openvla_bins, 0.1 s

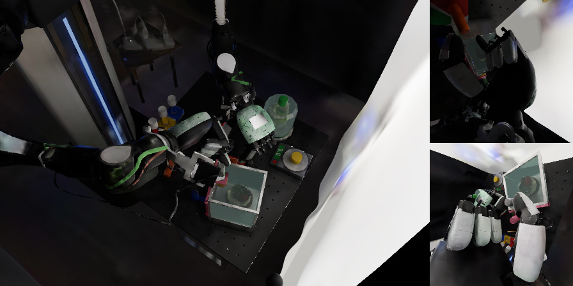R 17 55 737, 35 60 72, -43 79 -45, 14, tips 42 93 66, 44 52 71, 24 75 5, 38 75 -8, 53 71 -22. L 56 31 941, -50 79 36, 71 61 -36, 30, tips 22 -101 76, 22 -44 77, 16 -73 12, 32 -74 0, 49 -73 -10. Camera 902, 0 -50 -87

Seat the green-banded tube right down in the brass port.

128 128 128 128 128 129 93 128 130 128 128 127 128 128 128 128 128 128 128 128 128 128 128 128 128 128 128 128 73 128 128 128 128 128 128 128 128 128 128 128 128 128 128 128
